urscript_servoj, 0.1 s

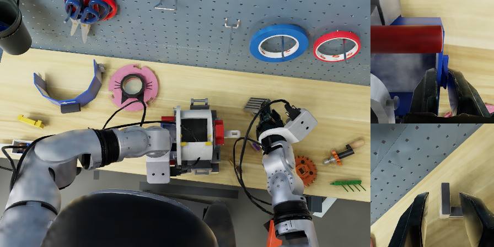R joints -19 -24 13 19 73 4 -15, 340 -183 72, 86 3 -52, -33 -73 -60, 31. L joints -57 27 -84 22 49 -8 -57, 235 60 26, 17 4 -98, -15 99 2, 11. Camera 105 -19 811, 23 3 -97, 14 -99 0
servoj([-0.3386, -0.4234, 0.2356, 0.3399, 1.2745, 0.0708, -0.2666]) # right
rq_move(157) # right
servoj([-1.0016, 0.4799, -1.4725, 0.3844, 0.8633, -0.1465, -0.9908]) # left
rq_move(222) # left

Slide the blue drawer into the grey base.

servoj([-0.4099, -0.3803, 0.2483, 0.4944, 1.2460, 0.0375, -0.2028]) # right
rq_move(180) # left
